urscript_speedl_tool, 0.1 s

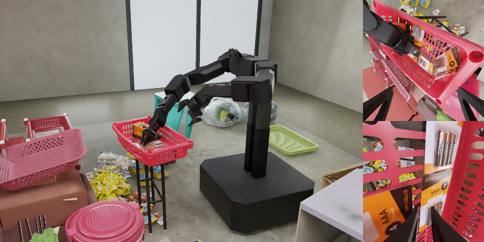R -225 782 1758, -56 77 -31, -65 -64 -41, 18. L 16 576 1625, -55 76 36, 56 65 -51, 93. Camera 797, 0 34 94, 100 0 0

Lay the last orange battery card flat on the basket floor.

speedl(in_tool([0.004, -0.024, -0.053, 0.04, -0.01, 0.01]), a=5) # right
rq_move(197) # right
speedl(in_tool([0.000, 0.000, 0.000, 0.00, 0.00, 0.00]), a=5) # left
rq_move(15) # left
